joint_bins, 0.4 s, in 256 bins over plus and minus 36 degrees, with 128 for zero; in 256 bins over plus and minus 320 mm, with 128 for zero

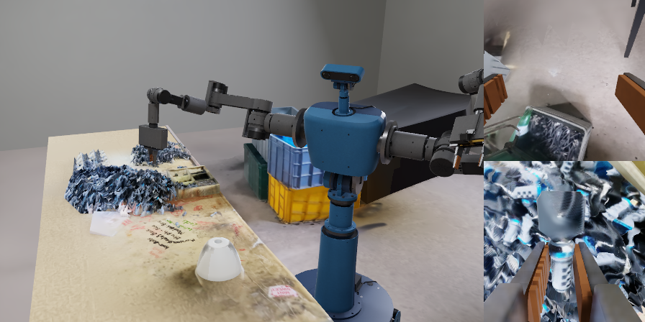R joints 33 4 -70 -95 -104 -16, 350 -750 121, 12 -1 -99, 1 100 0, 14. L joints -81 11 -112 -106 113 -6, 371 488 361, 67 0 -74, -38 -86 -35, 68. Base. Camera 1741 610 815, -79 -51 -34, -54 84 0

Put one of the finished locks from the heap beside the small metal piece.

125 144 121 130 131 116 0 128 128 128 128 128 128 255 128 128 128
